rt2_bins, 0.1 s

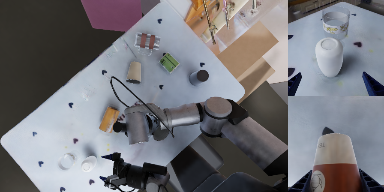R 286 -25 89, -25 -10 -96, 15 -99 6, 70. L 313 289 108, 66 66 -36, 71 -71 0, 92. Camera 407 -54 930, 4 -3 -100, -65 -76 0

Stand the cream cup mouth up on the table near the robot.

0 124 132 128 129 136 115 183 127 128 127 127 128 129 30
